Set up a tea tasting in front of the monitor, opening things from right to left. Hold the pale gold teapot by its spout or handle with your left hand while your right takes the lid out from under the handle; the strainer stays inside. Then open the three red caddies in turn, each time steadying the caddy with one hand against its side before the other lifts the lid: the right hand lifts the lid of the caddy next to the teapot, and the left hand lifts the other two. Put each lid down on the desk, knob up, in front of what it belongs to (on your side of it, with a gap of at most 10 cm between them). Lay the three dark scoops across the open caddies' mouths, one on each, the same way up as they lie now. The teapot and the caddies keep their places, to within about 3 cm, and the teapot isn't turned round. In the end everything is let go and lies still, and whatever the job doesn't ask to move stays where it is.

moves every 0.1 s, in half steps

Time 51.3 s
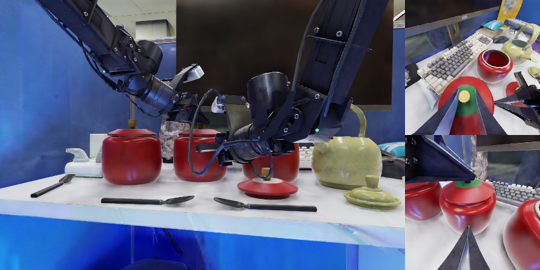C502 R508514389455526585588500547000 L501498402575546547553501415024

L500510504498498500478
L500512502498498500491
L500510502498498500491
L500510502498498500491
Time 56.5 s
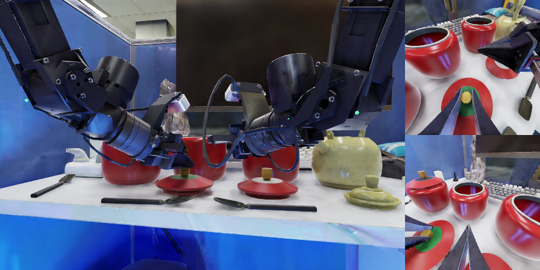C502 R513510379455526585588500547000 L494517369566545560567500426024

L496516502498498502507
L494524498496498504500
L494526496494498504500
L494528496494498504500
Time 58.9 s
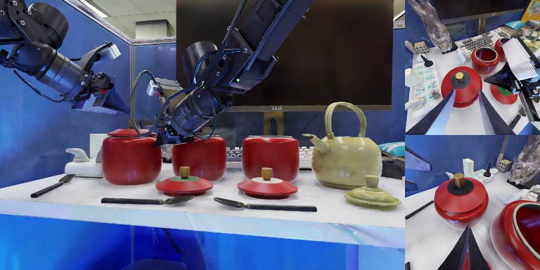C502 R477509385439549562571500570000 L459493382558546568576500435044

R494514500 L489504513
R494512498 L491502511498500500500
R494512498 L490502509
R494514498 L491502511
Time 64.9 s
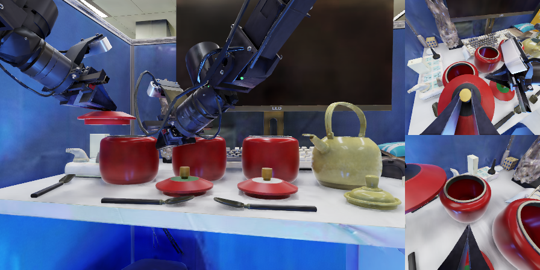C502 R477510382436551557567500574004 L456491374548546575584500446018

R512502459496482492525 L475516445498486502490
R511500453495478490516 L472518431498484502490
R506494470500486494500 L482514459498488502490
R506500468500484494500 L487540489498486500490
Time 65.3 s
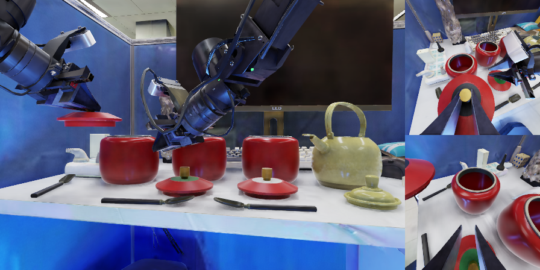C502 R479511376433555549559499581024 L453493364543546578588500452018

R510504457498480492500 L488570503498484500490
R509504453498478492500 L488580501496482502490
R509502453498478492500 L490578503498482502490
R509506451498478492500 L492574504502484502490
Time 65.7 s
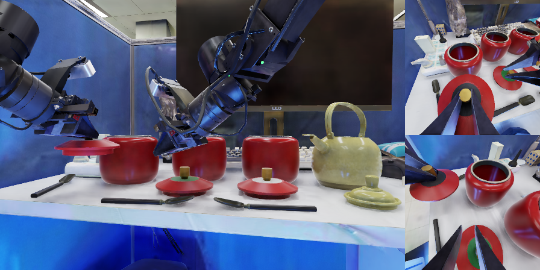C502 R481512368430559540549499587024 L452506364536546581592500460018

R511508451496476492500 L492580502500484502490
R515510445495472490500 L494576502500488502490
R520514435495470488500 L494570502502492500490
R528518432495466488500 L494548500
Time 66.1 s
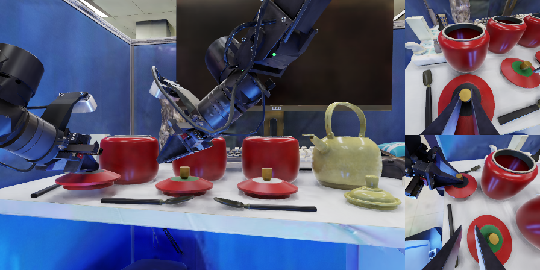C502 R484514358428565526534499594024 L452519365532546583593500464018

R533520436495466488500 L494528498
R539522442493466488500 L494514500500496502514
R545524445493466488500 L494514496498496502511
R528516460496476492500 L491496490488492505500
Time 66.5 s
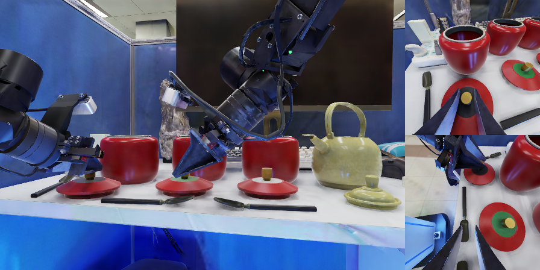C502 R491518350430570511516500599024 L452518366532543584594500465028

R511506477498488496500 L489482483476486505500
R499498488500494500500 L477482485466480508500
R499496488 L467502484456476508500
R499496490 L453526483453474511500
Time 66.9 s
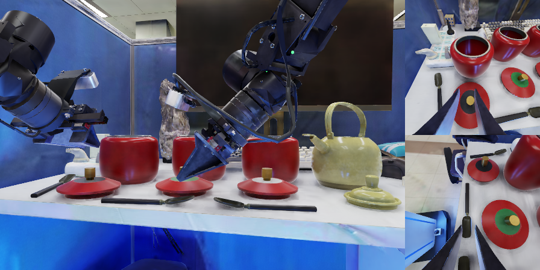C502 R492519348430571509513500599024 L450508367523554581597497474028

R497496490 L445538485453474511500
R498498492 L439546489453474511500
R500498494 L439546491455474511500
L459546484466482508500
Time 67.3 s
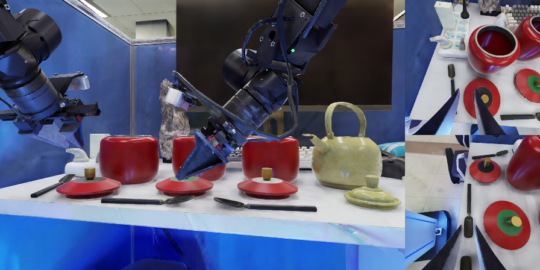C502 R492518347430571508512500599024 L441509369511570571599496488028

L465544482468484508500
L465540488468484508500
L461538488468482510500
L471538482474488507500
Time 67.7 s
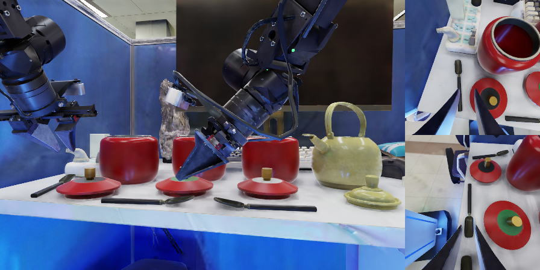C502 R492519347430571508512501599024 L437511370505578563600497497028

L475536479478490507500
L475534483478490507500
L473532485478490507500
L473534483476490507500
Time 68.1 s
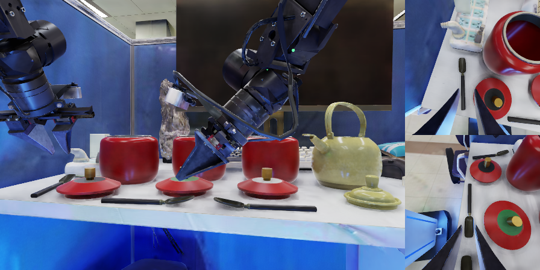C502 R492519347430571508512501599024 L434512371502582558600497501028

L473534483476490507500
L475532481478490507500
L479530479482492507500
L485528479484494507500
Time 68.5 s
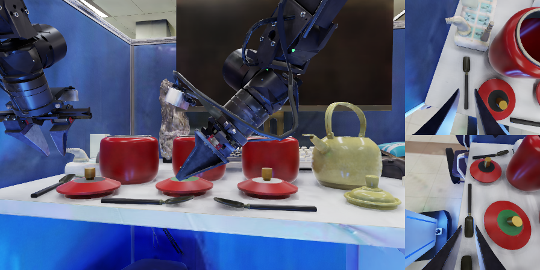C502 R492519347430571508512501599024 L432513371499584554600498505028

L489528481486496507500
L489526481488496507500
L489526481488498507500
L491526480488498507500
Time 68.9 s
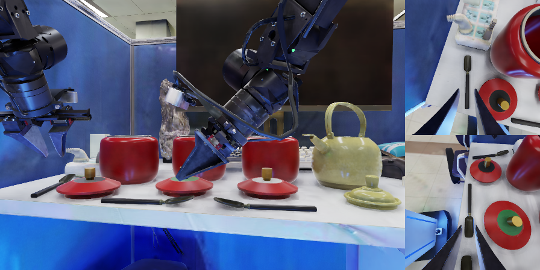C502 R492519347430571508512501599024 L431514370498585552600499506028

L493522482490498505500
L495514488494498504500
L498506494
L500504498
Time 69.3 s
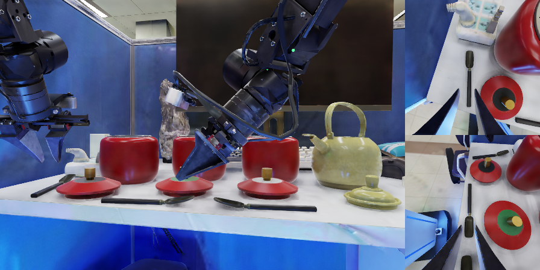C502 R492519347430571508512501599024 L431515369496587549600501507028

hold
hold
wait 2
R478514503 L499520516
R456530504 L500540530498502498500
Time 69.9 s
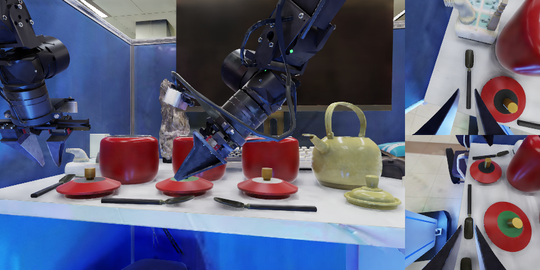C502 R489519347429570507511501599024 L431519370495588547600502507028

R448540505 L498544538
R456542506 L500536538
R471530512 L502524530506502500500
R479524511 L501518524506502500500
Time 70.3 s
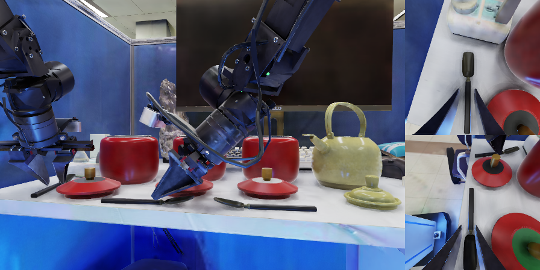C502 R482526347429571507510501599024 L430527374496588547600501507028

R488516509 L501506518
R494512506 L501500512
R496508504500502500476 L500500506502502500472
R498506504500502500476 L498500504502502500472
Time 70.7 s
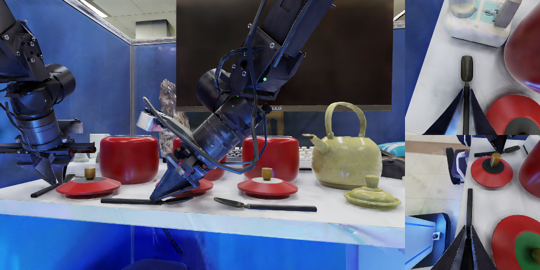C502 R481527348429570507510501599010 L431528376496587548600501507012

R498506504500502500490 L498500502500502500487
R498506504500502500492 L498500502500500500492
R498506504500502500492 L498500502500500500492
R498506502500500498492 L498500502500500500492
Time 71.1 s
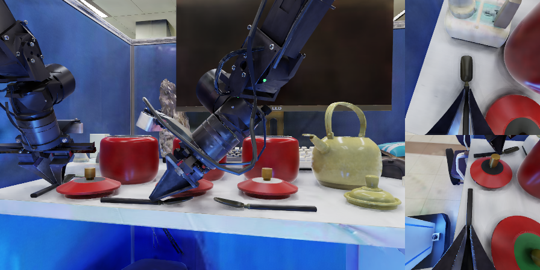C502 R481527348429570507511501599009 L431528376496587548600501506009

R500496500 L500490500
R502486500 L500480500
R502450498 L500444500
R502412500 L500408502
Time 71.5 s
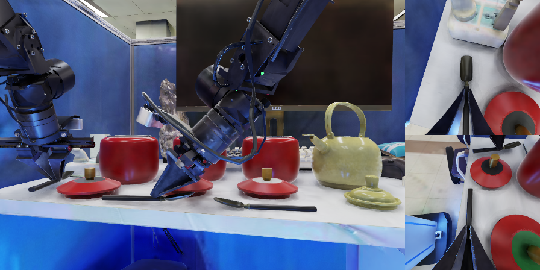C502 R482523348430571506511502599009 L430523376496588547600501506009

R498426502 L502426504
R498468498 L502470498
R502500494 L502500492
R500500496 L502498498
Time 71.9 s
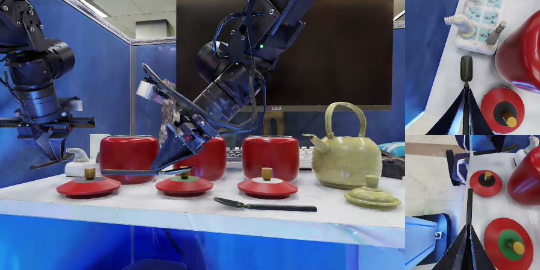C502 R481516349430571507511501599009 L430516376496588548600501506009

L502496498
L502496500
hold
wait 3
R512478531500514500492 L508466492
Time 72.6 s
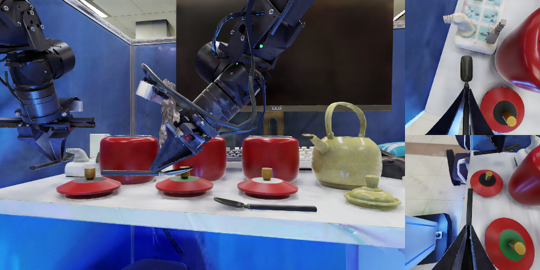C502 R481516349430571507512501599009 L430516376496588548600501506009

R522456565500526502492 L515434485
R533440592500536502492 L526410493
R542438600500540500492 L532408496
R537452584498536498492 L535442514
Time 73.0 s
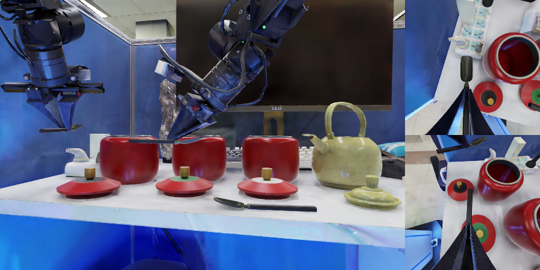C502 R487504366432570524532499595009 L436499376496587550600501505009

R530468566496530498492 L536470532
R527472561494528500492 L534490544
R520482541496520500492 L519502525
R521486547498520500492 L525502525
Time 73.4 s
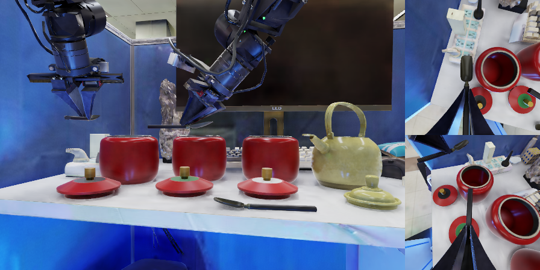C502 R491498376436570532546500589009 L442495383496587549600501505009

R523486559498522500492 L536502534
R530482572498526500492 L550504543
R525490549498520498492 L531506524
R525500547498520498492 L529508520
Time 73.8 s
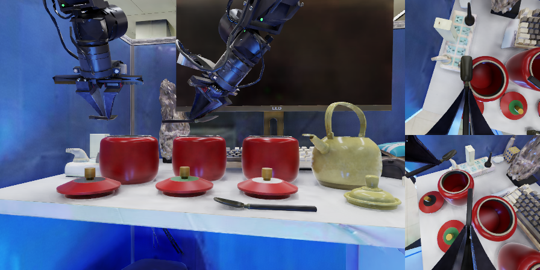C502 R495495387441570540557500582009 L450494390496587549600501505009

R523502559498522500492 L538506530500498500492
R532502574498526500492 L554508535
R527502551498520500492 L535510520
R522516541498520500492 L523522515
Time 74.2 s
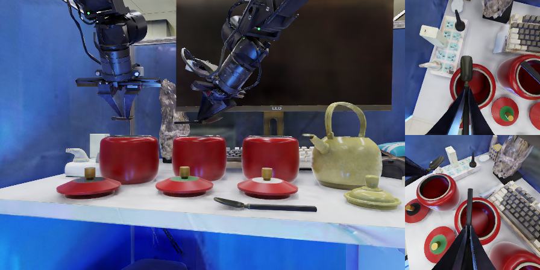C502 R499496397447571547567501575009 L458495395497587550600501505009

R519526547500522500492 L523530521
R514534535500516500492 L519540515
R511534519500508500492 L510542503
R507520510 L500528504
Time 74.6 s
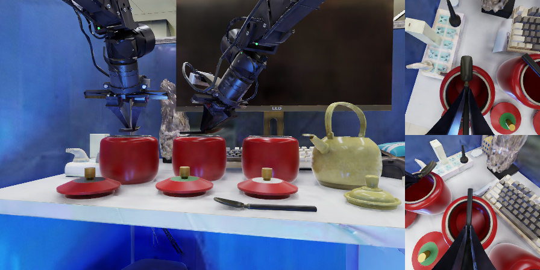C502 R501502402451571550572501570009 L461502396496588548600502505009

R502516508 L496518506
R502510506502504502516 L496508506502498500516
R504508502500504500516 L496502504502498500516
R506506502500502500511 L496502504502498500511
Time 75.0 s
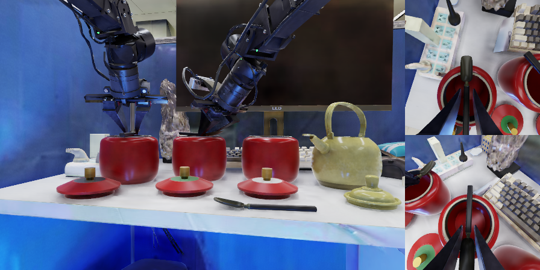C502 R501504402451571550572501569023 L461503397496587548600501505023

R504496504 L498502502
R502494504 L498500504
R502492504 L496500502
R502492504 L498498502
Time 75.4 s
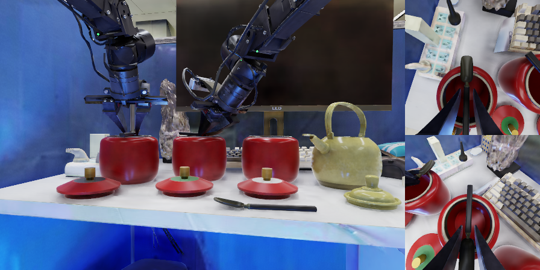C502 R501504402451571550572501569023 L461504397496587549600501506024

R513464489500494498500 L497468490500500500526
R523434473498486494500 L497438478500500500526
R527444448498480492500 L492440456500500500514
R530474432498476492500 L489462439
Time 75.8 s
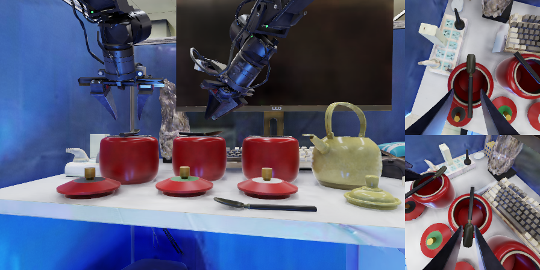C502 R505495396449572547567499575023 L459494392496587549600501506050

R528504430493476490500 L489484439
R526520430493474490500 L489490443
R526524428496474492500 L487490441
R524524433498476494500 L485490441
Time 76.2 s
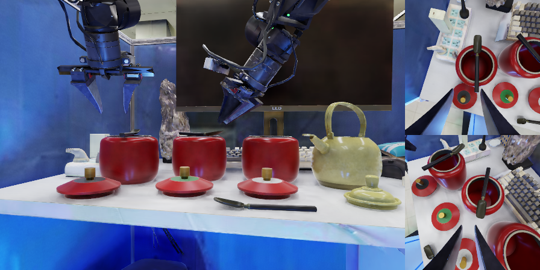C502 R511498383447577536555499583023 L456492379496587548600502506050

R523526437498476494500 L492494466
R523528437498474492500 L499500490
R525532437498474492500 L504506500
R524534435496474492500 L504506500
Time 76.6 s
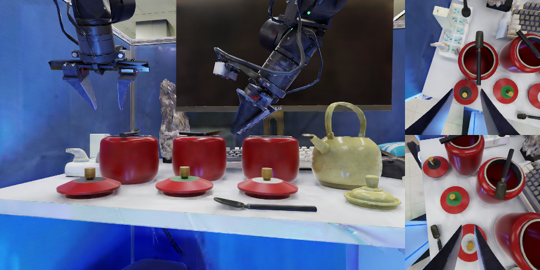C502 R516503371446580527543498590023 L455491376496587549600501506050

R524534433496474492500 L502504500
R524532433496474494500 L502504500
R524534433496474494500 L502504500
R526534432496474492500 L502504500
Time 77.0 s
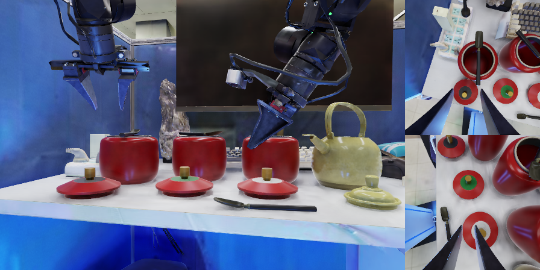C502 R521509359447583518529498596023 L455491376496587549600501506050

R522532435494476492500
R514522455494484496500
R512518461496486498500
R512518461496486498500
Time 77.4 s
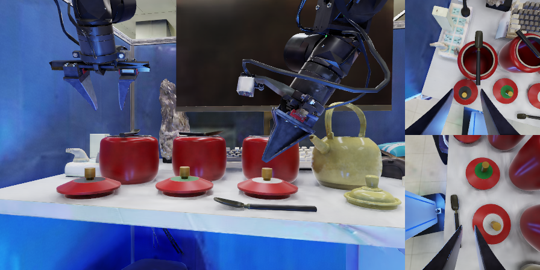C502 R524513351449585512520499598023 L455491376496587549600501506050

R510518463496486498500
R508516469494488498500
R506512472494490498500
R505510474496492498500
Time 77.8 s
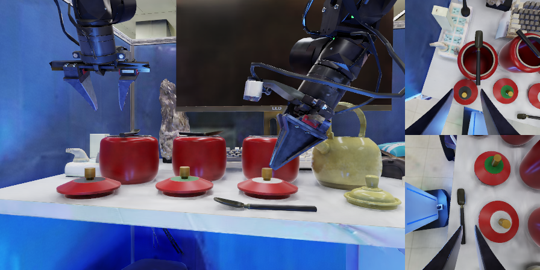C502 R526515347450586508514499599023 L455491376496587549600501506050

R505510476496494500500
R505512478496494500500
R505512480496492500500
R503510482496492500500
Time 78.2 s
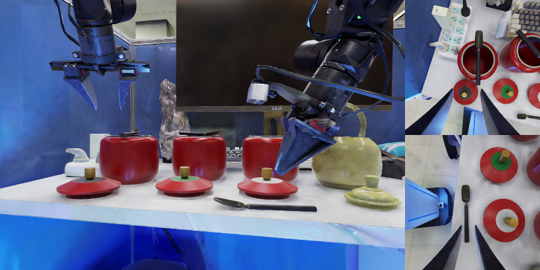C502 R527516344450586507511499599023 L455491376496587549600501506050

R501506486494496500500
R499504486494498500500
R499504488
R497504490
R497504490
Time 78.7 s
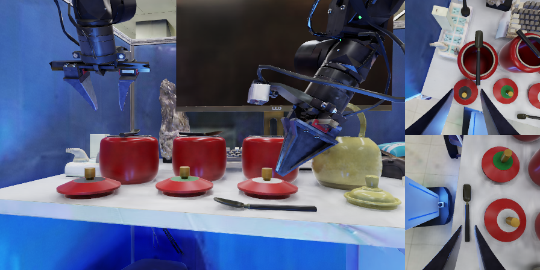C502 R528516344450587506510499599023 L455491376496587549600501506050

R499504490
R498504492
R498504494
R500504496
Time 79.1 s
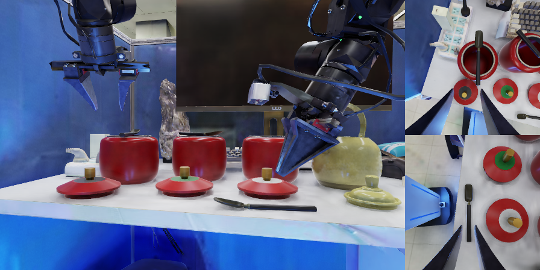C502 R527516343450586505510500600023 L455491376496587549600501506050

R500504498
hold
hold
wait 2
R484520501
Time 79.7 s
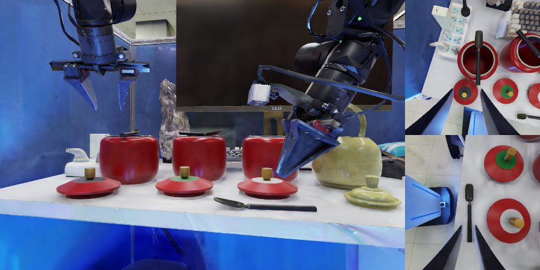C502 R527517343450586504509501600023 L455491376496587549600501506050

R470540502500498500500
R468548504
R474542507
R482532509
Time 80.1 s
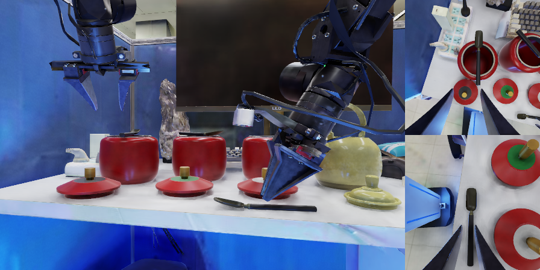C502 R521525342449586502507502600023 L455491376496587549600501506050

R488524509
R496514508
R502508506
R504504504502502498477
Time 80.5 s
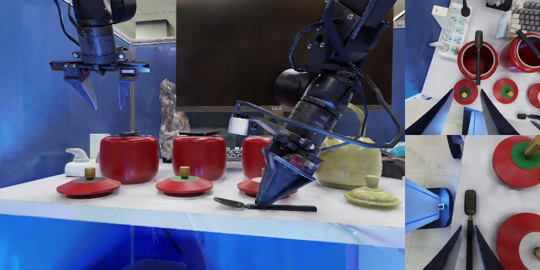C502 R520528342449586502507502600016 L455491376496587549600501506050

R504504504502502498477
R504504504502502498491
R504502504502502498492
R504502504502502498492
R504502504
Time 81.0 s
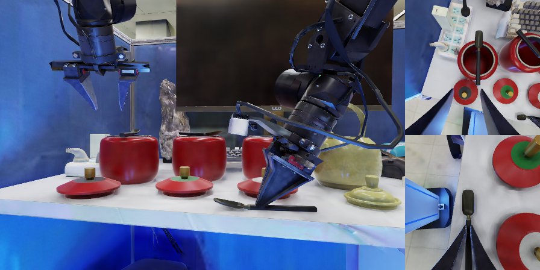C502 R520528342449586503507501600009 L455491376496587549600501506050

R504492504
R504482504
R504446502
R498410502
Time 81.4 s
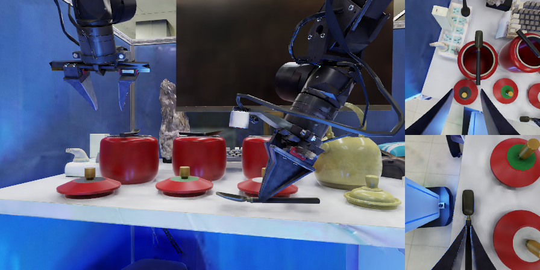C502 R521522343451587503508501600009 L455491376496587549600501506050

R496430500
R498472494
R499498490
R498498494
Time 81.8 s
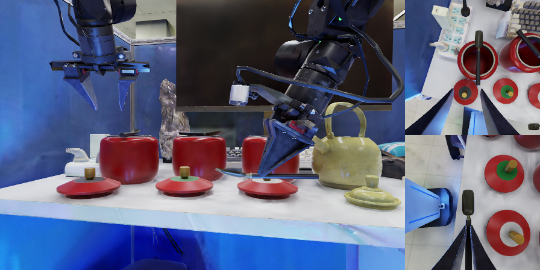C502 R521517343450587504508500600009 L455491376496587549600501506050

R498496496
R498496498
R498496498
R496496500
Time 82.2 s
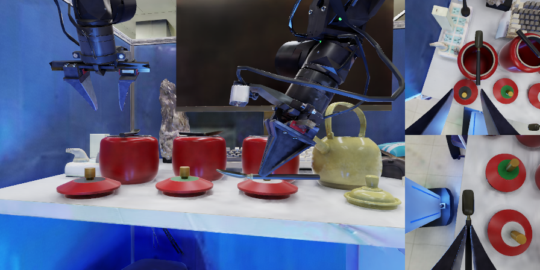C502 R521517343451587503508501600009 L455491376496587549600501506050

R496496500
R498496500
hold
hold
R508484528500512500492
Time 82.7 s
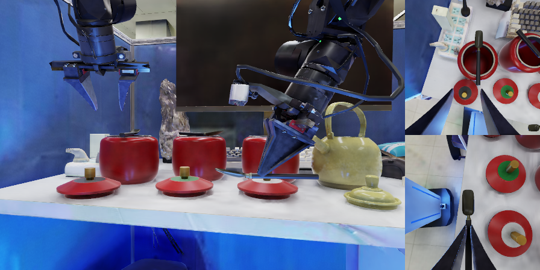C502 R520516343450586503509501600009 L455491376496587549600501506050

R515470553500526500492
R515478547500526500492
R520484543498528496492
R521478553498532496492
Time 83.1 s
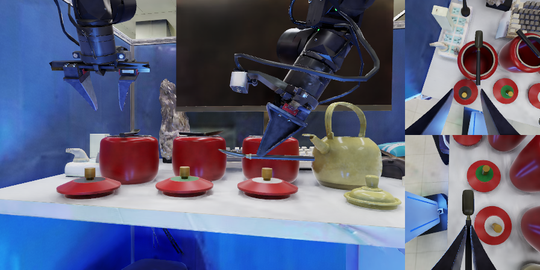C502 R522509353450586512524501597009 L455491376496587549600501506050

R519480549500528498492
R523482549498528498492
R523478557496532496492
R521482549498528496492
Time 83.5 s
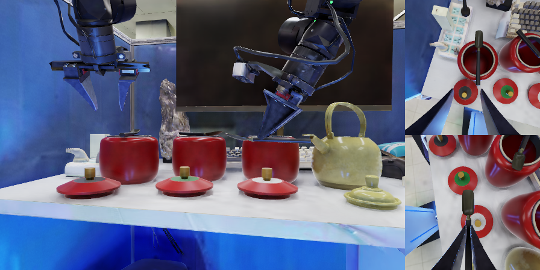C502 R525504363453586521541501591009 L455491376496587549600501506050

R523482549498530496492
R523480555498534496492
R521482549500528498492
R523484551498530498492
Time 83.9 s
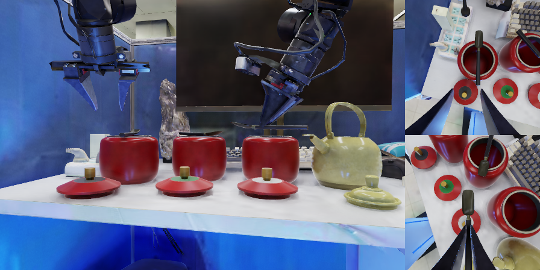C502 R528499372457586529557501582009 L455491376496587549600501506050

R525484561498534498492
R523490551498528496492
R525496555498528496492
R528498565498534496492
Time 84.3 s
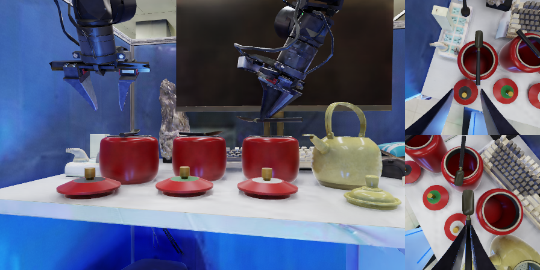C502 R531495383463586535570502571009 L455491376496587549600501506050

R525500553500528496492
R527504555500530498492
R530506566500534498492
R525508555500528498492
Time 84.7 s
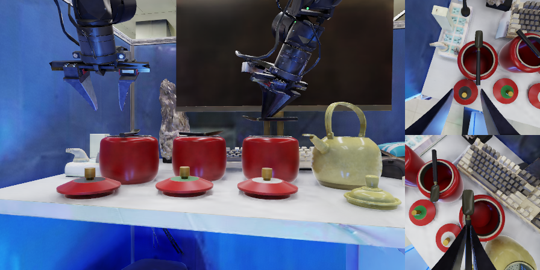C502 R535495394469586541582502557009 L455491376496587549600501506050

R524522545498530496492
R523530549500532496492
R518540535500524496492
R511540515500512498492
